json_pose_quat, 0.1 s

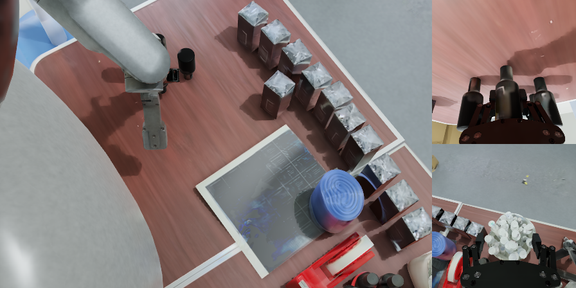R 467 -327 315, 79 23 -57, 27 -96 -2, 69. L 301 313 62, 21 36 -91, -87 50 0, 32. Camera 125 -184 974, 20 32 -93, 85 -53 0
{"right": {"position": [0.467, -0.327, 0.315], "rotation": [0.071, -0.878, -0.117, -0.459], "gripper": 0.069}, "left": {"position": [0.301, 0.313, 0.062], "rotation": [0.183, -0.490, 0.846, 0.105], "gripper": 0.032}}

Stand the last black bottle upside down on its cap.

{"left": {"rotation": [0.182, -0.489, 0.846, 0.106], "gripper": 0.000}}
